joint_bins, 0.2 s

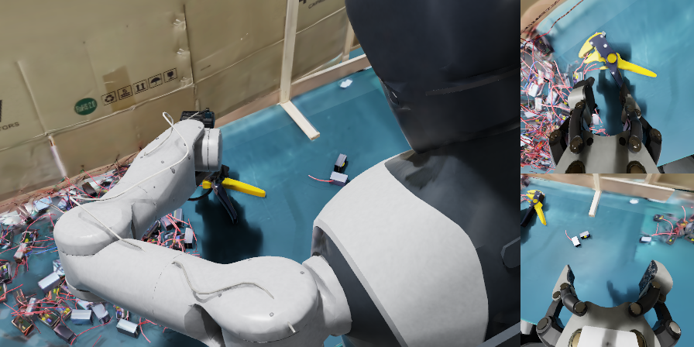R joints -109 -77 124 -132 -52 -28 62, 355 -349 169, 78 21 -60, 25 -97 -1, 121. L joints 10 -59 6 -81 5 20 -43, 527 94 84, 39 -24 -89, -50 -86 1, 40. Camera -280 410 1171, 55 -30 -78, -48 -88 0

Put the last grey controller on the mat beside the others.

128 128 128 128 128 128 128 255 129 132 128 132 128 125 128 84
